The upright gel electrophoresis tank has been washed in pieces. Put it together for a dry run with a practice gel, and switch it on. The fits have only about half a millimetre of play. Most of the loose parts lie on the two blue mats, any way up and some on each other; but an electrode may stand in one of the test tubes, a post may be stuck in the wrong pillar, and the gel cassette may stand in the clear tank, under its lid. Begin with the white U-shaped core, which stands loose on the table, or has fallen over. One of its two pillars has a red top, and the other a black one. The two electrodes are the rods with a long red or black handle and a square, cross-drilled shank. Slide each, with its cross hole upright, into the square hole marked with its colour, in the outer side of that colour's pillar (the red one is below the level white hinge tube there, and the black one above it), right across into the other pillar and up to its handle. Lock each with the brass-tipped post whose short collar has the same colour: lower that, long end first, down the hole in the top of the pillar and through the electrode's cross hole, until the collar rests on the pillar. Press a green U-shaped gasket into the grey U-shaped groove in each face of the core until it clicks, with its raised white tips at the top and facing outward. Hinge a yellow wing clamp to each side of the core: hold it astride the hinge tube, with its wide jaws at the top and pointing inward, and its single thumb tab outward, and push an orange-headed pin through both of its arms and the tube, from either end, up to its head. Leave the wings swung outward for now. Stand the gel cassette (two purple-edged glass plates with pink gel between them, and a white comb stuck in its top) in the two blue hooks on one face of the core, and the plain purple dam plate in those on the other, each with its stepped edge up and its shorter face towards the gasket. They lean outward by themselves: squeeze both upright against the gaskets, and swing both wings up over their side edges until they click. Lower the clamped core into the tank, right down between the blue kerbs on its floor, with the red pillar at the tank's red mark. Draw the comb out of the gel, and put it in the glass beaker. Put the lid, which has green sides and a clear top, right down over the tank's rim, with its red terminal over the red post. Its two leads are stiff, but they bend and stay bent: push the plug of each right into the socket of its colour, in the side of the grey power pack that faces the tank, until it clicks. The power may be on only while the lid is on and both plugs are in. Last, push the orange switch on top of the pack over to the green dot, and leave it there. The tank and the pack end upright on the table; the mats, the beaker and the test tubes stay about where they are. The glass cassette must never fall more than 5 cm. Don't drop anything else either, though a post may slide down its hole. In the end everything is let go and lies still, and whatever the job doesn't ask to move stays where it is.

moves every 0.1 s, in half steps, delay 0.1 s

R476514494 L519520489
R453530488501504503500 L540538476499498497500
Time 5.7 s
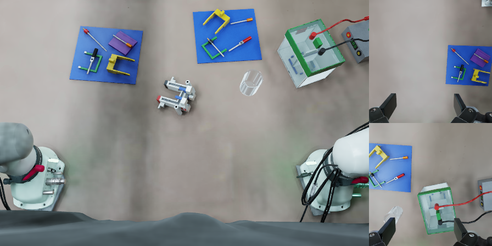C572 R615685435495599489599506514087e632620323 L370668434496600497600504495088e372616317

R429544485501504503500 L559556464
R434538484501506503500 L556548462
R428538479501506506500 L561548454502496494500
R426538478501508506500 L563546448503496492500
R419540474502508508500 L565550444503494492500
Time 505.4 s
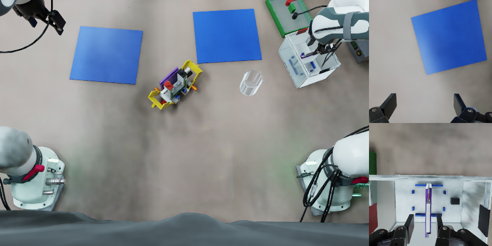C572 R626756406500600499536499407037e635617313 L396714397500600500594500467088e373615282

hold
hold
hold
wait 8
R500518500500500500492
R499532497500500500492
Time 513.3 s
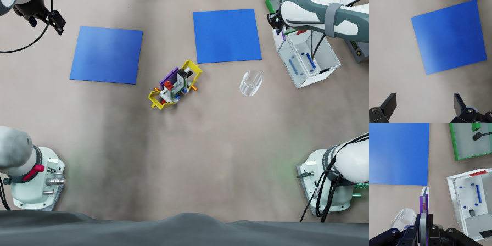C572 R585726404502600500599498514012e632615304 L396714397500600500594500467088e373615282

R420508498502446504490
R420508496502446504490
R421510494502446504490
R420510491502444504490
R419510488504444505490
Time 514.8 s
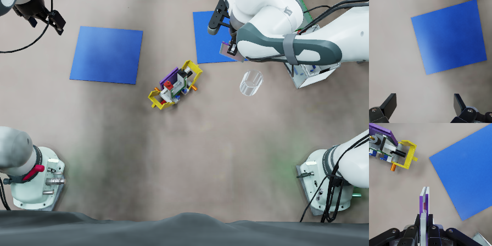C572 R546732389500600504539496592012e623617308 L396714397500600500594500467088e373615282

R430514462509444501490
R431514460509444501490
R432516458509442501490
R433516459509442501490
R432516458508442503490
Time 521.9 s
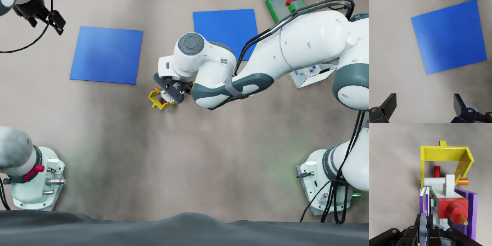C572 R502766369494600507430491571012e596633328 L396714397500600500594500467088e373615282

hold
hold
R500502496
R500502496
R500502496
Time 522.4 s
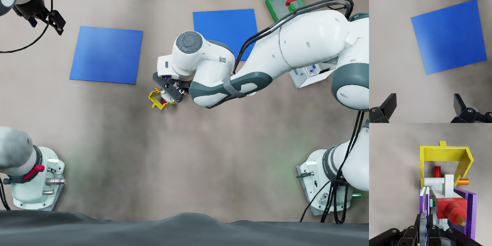C572 R502766369495600505430492571012e595633328 L396714397500600500594500467088e373615282

R500502496
R500502496500500500514
R500502496500500500511
R500502496500500500511
R499502497500500500505
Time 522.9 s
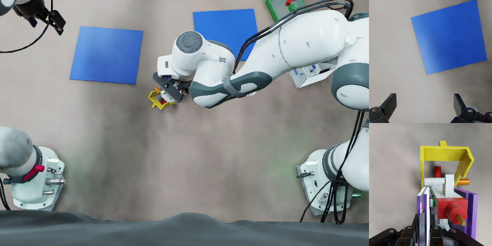C572 R502766369495600505430493571021e595633328 L396714397500600500594500467088e373615282

hold
R497494501
R497492501
R498492503
R498492503
R499492502
R501494503
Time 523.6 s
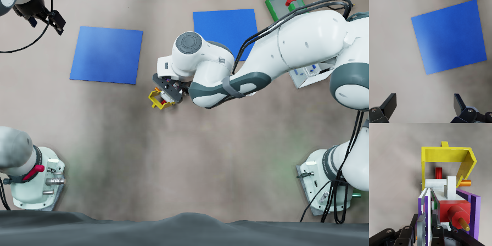C572 R502767368495600505430493571023e595633329 L396714397500600500594500467088e373615282

R502496501
R503496499
R503496499
hold
hold
R504502498
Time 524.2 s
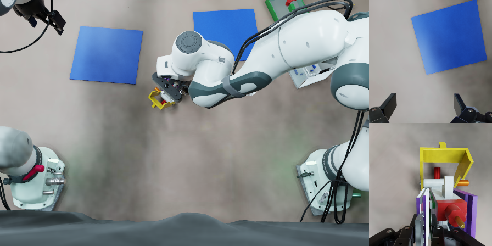C572 R501766369495600505430493571023e595633328 L396714397500600500594500467088e373615282

R504502498
R504502498
R504502498
R504502498
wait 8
R499476502500500500540
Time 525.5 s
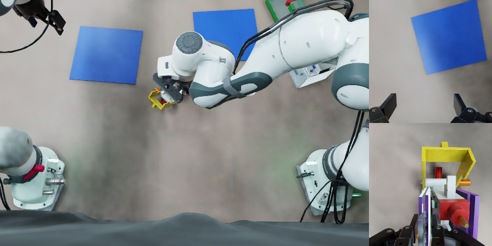C572 R502766368495600505430493571023e596633328 L396714397500600500594500467088e373615282

R499450502500500500540
R499426502498500499540
R502410497498500496540
R499416502494498494540
R493426507491496492529
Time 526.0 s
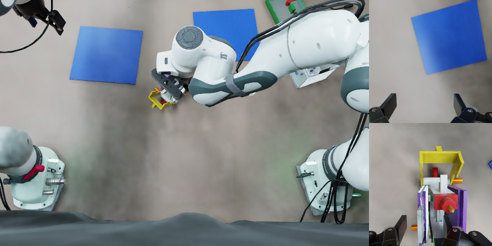C572 R502757369495600506431492572064e598630325 L396714397500600500594500467088e373615282

R485454516490496493517
R478480524490496493505
R475498524489496495500
R473508520489494495500
R471516519489494495500
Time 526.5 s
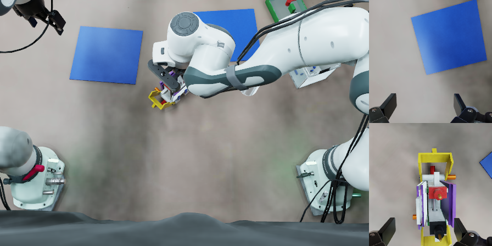C572 R501748370498600505431495572087e600628323 L396714397500600500594500467088e373615282

R471522519489494495500
R471524519491496496500
R472524518491496496500
R477520516492496497500
R482514512492494497500
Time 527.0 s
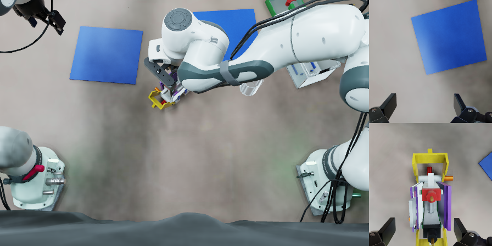C572 R499750372499600503431498572087e598631326 L396714397500600500594500467088e373615282

R485510512494494498500
R489508510494494498500
R489508510494496498500
R489508510494496498500
R487508508494496498500
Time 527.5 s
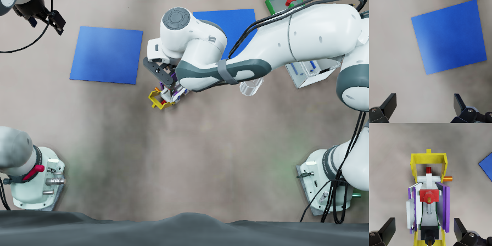C572 R498750373500600502430499571087e597632327 L396714397500600500594500467088e373615282

R490508505
R492506502
R497502498
R499498497
R502494497
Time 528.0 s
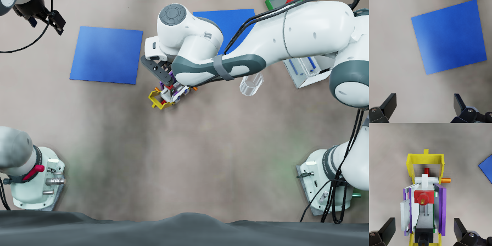C572 R496752374500600499429501570087e595634330 L396714397500600500594500467088e373615282

R504494498
R506496499
R506496499
R506496499
R506496499
R506496499
R506496499
R506498499
R506498499
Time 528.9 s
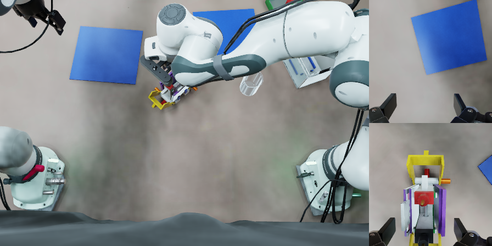C572 R496751374500600499429501570087e595634330 L396714397500600500594500467088e373615282

R506500499
R506502499
R504502498
hold
hold
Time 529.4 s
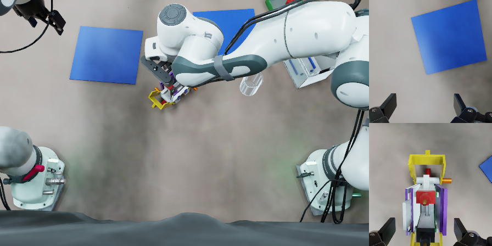C572 R497751374501600499429501570087e595633329 L396714397500600500594500467088e373615282

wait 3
R499520502
R499536502
R497548501
R493548503
R489548502
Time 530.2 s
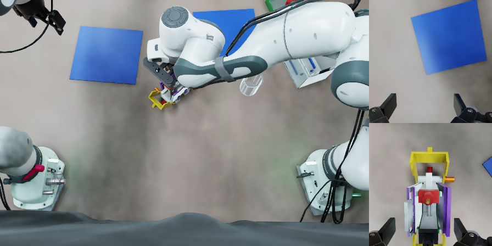C572 R498754373501600499429501570087e595634330 L396714397500600500594500467088e373615282

R485544505
R485540505
R485534505
R485532505
R487532506
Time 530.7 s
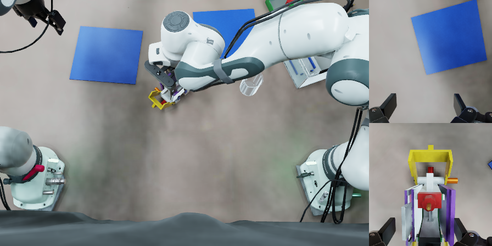C572 R498759373501600498429502571087e594635331 L396714397500600500594500467088e373615282

R486534507
R486530507
R486526507
R486520507
R486518507506500502500
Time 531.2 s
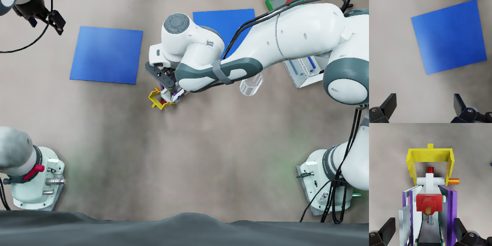C572 R498762373500600497429502571087e593636332 L396714397500600500594500467088e373615282

R488516507
R491516503
R495510504
R497500505
R496492507
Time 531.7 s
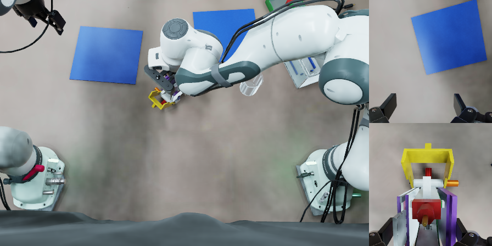C572 R497765373500600499429500571087e592638332 L396714397500600500594500467088e373615282

R497490505
R499492502
R503496499
R504498498
R504498498
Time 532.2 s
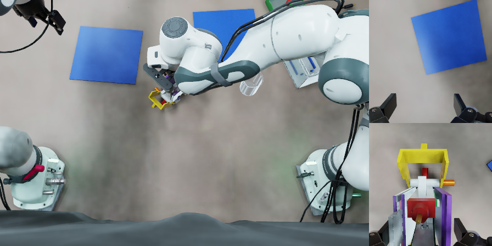C572 R496764374499600500429499571087e592638333 L396714397500600500594500467088e373615282

R504498498
R504498498
R504498498
R504498498
R504498498
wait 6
R501498498500500500460
R501498498500500500460
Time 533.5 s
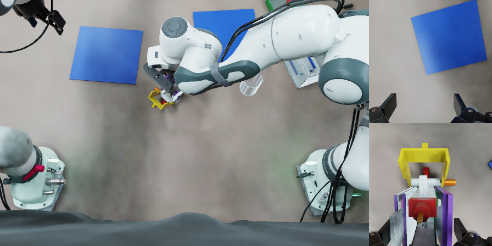C572 R497764374500600500429500571087e592638333 L396714397500600500594500467088e373615282

R501500498500500500460
R501500498500500500460
R501502498500500500460
R500502500500500500460
R500502500500500500460
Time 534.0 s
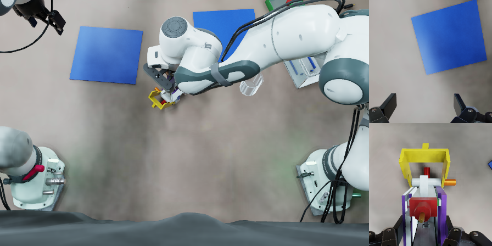C572 R497764374500600500429500571060e592638332 L396714397500600500594500467088e373615282

hold
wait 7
R500496500 L524516504494506494460
R500490500 L549534508492512487460
R500482500 L573550512486518481460
R500482500 L570546514488516482460
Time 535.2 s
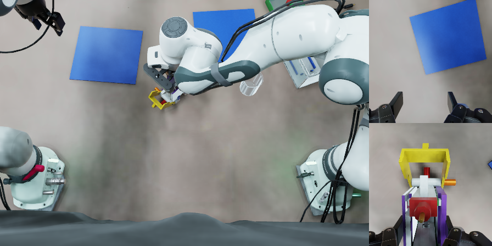C572 R497764374500600500429500571060e592638332 L398715397501600499594499465063e373615284

R500480500500490500490 L577550521487516480460
R500478500500482500490 L584552525486518477460
R500476500500474500490 L594556525486520474467
R502476501498478499490 L574544522488516478484
R501476503499474502490 L576548523488516478491
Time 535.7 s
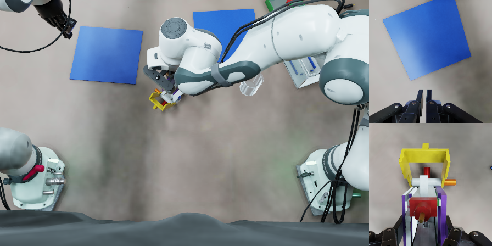C572 R497763373501600500425500567060e592638332 L409724398508599490589488456004e374614296

R498476506499470502490 L582550524486516477500
R498476506499464502490 L594554525486518474500
R497476508499472502490 L574544522490514479500
R496476507499472502490 L577548524490514479500
R493476507501470503490 L582550524488516478500
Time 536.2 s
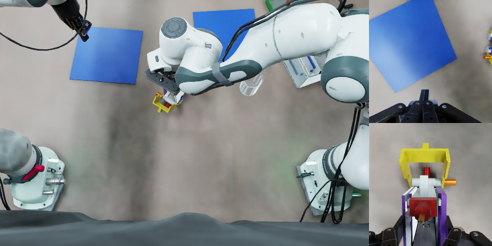C572 R498763373501600499416501554060e593637333 L421731401516597481583477449000e376615309

R490476508501464503490 L592554524486518474500
R490476508501472503490 L575544520490514479500
R490476508501472503490 L581548519487514480500
R491476511501468503490 L586550518486516477500
R491476511498464503490 L596552517484518473500
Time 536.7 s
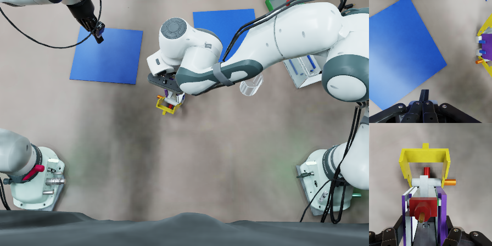C572 R498763373502600500408502540060e593638334 L432739403522594473575466444000e380618322

R491476511498472503490 L577542514487514480500
R491476511498472503490 L578546515485514479500
R488476511501468503490 L586546515484516477500
R486476510501464503490 L597550515483518475500
R486476510500472504490 L580540513486512477500
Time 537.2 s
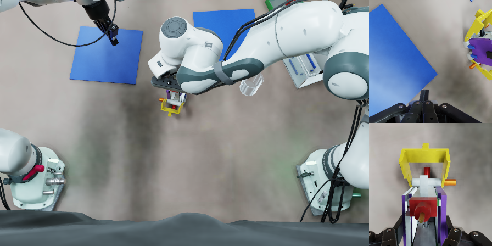C572 R498763373502600500403502524060e594638335 L443747405527589463566455440000e384624335

R487476508500472504490 L583544516486512477500
R488476511500468504490 L586548515485514476500
R488476511500464504490 L593550515483518475500
R488476511500460504490 L603554517482518472500
R488476511500460504490 L604556520482518472500e521598597
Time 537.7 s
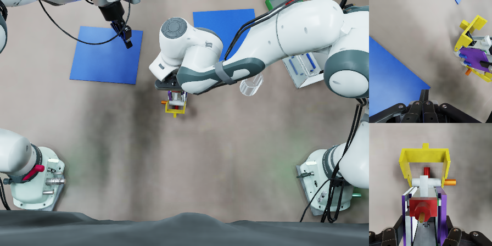C572 R498763372502600500400502506060e594638336 L455755407530583453555445437000e388633348

R488476511501462503490 L595552519481514474500e519596589
R489476510501464503490 L585544517485512476500
R487474508501466503490 L569536518486510477500
R487474508498470503490 L557526515489510481500
R486476510498474503490 L549520513490508482500
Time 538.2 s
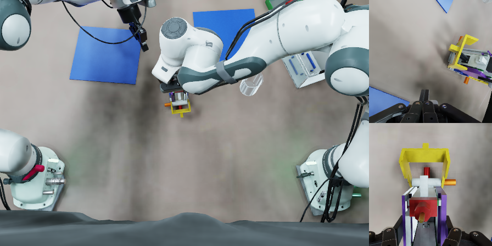C572 R498763372502600500401502486060e595638337 L468764409533576444544435438000e392647361

R487476513500478504490 L543514511492506483500
R487476513500484504490 L533510507494504487500
R485476512500474504490 L524506504498504489500
R485474512500462504490 L519502500498502492500
R485474512500452504490 L516500498498502492500
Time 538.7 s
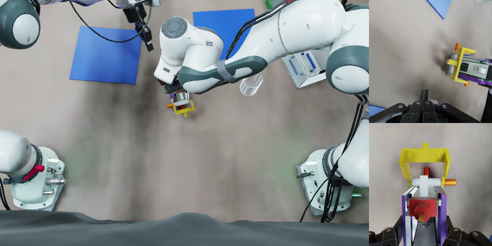C572 R499763372502600500404502474060e596638338 L472767411535572440540431439000e393654365

R485474512500446504490 L514500497498502492500
R485482512500458504490 L515500495498502492500
R485488512500472504490 L514502497497500493500
R486490510500484504490 L511502498
R485494509500490504490 L507500500
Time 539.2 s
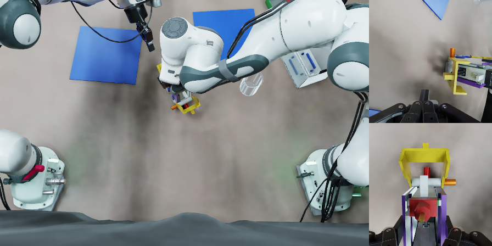C572 R499763373501600500412501452060e596639339 L474767411535572440537430439000e393654365

R485500509500492504490 L503498502
R485502509500492504490 L502496501
R485502509500494504490 L500494500
R485502509498494503490 L501496498
R485502509498494503490
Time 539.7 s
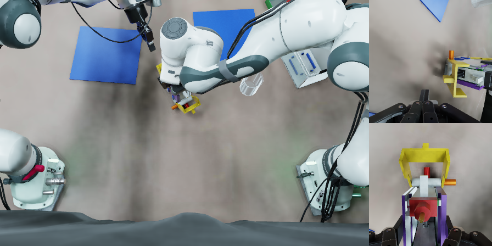C572 R499763373501600501413502451060e596639339 L474767411537570439537429440000e393655366

R485502509498494503490
R485502509498494503490
R486502507498496503490
R486502507
R488502504
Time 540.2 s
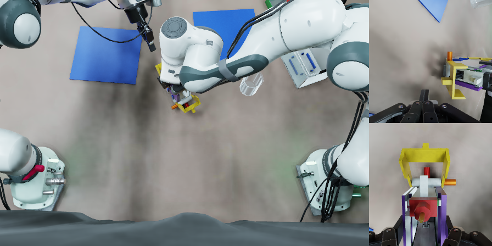C572 R498763373501600501414501449060e596639339 L475767411537570439536429440000e393655366

R491500503
R492500502
R493500500
R494500501
hold
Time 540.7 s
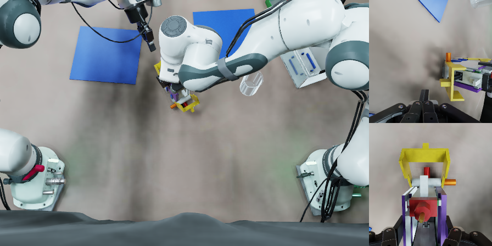C572 R497764374500600500414500449060e596640340 L475767411537570439536429440000e393655366

hold
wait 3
L510514480
L522528462
L533540445
L541548436
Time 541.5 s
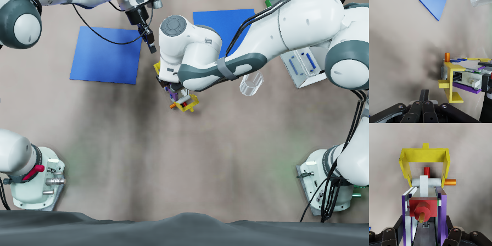C572 R497764374500600500414500449060e596640340 L476768408537570438536428441000e394655366

L536526447
L526500460
L515482476
L508472488
L504472491
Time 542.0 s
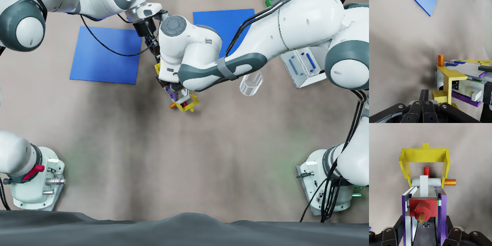C572 R497764374500600500414500449060e596640340 L482772399536569438536428441000e396654364

L505474489
L507478485
L508480484
L508482484
L509482482
